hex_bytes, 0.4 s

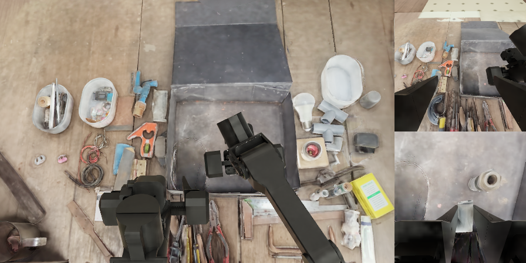R 72 817 170, -4 97 23, 99 1 11, 19. L -102 617 87, -2 66 75, 100 1 1, 86. Camera 895, -5 96 29, 100 5 0

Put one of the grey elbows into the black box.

787689A167EE81183EFFF800800800800800800014
